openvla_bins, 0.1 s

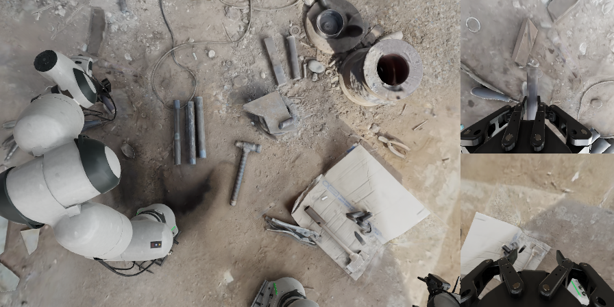R 622 461 895, -1 8 100, -25 96 -8, 89. L -511 -225 1090, -1 8 100, 80 -60 5, 27. Camera 1172, 1 -8 -100

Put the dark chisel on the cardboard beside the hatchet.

128 128 128 128 128 128 255 140 133 126 128 128 128 1
